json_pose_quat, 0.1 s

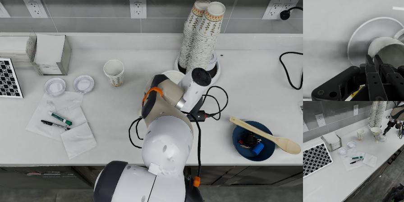R 607 -172 60, 14 18 -97, -10 98 17, 8. Camera 122 -73 1075, 46 -1 -89, 0 -100 1
{"arm": {"position": [0.607, -0.172, 0.060], "rotation": [0.076, -0.045, 0.992, 0.089], "gripper": 0.008}}

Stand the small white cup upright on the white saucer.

{"arm": {"position": [0.608, -0.172, 0.058], "rotation": [0.081, -0.045, 0.992, 0.088], "gripper": 0.018}}
